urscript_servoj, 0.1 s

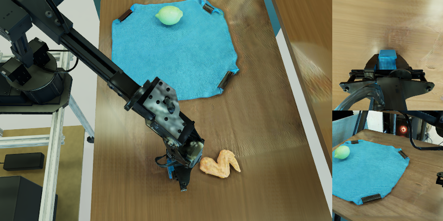R joints -34 21 2 1 64 -45, 303 -211 21, 1 -3 -100, -17 98 -3, 28. Camera 285 -350 530, 0 45 -89, 100 -1 -1
servoj([-0.6015, 0.3664, 0.0327, 0.0127, 1.1257, -0.7828])
rq_move(127)

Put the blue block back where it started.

servoj([-0.6024, 0.3670, 0.0327, 0.0140, 1.1256, -0.7840])
rq_move(141)
